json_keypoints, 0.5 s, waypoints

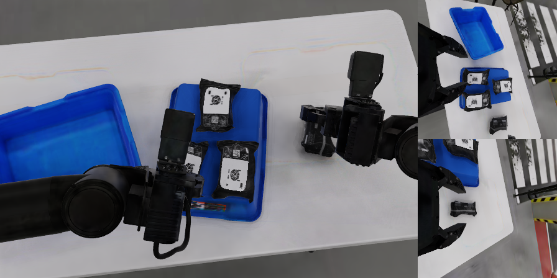R 514 -310 149, 51 -13 -85, -24 -97 0, 89. L 397 37 202, 44 4 -90, -20 -97 -14, 75. Camera 146 -15 1016, 36 -4 -93, -10 -100 0
{"right": {"points": [452.0, -293.9, 250.9, 527.1, -256.6, 149.1, 500.3, -362.6, 149.2]}, "left": {"points": [343.4, 31.9, 309.3, 387.1, -9.2, 195.1, 406.2, 82.4, 208.7]}}

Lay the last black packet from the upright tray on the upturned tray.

{"right": {"points": [451.7, -294.4, 250.6, 527.0, -255.8, 149.2, 500.1, -363.0, 148.6]}, "left": {"points": [335.2, 41.1, 319.5, 377.8, -0.9, 205.3, 398.3, 90.5, 218.5]}}
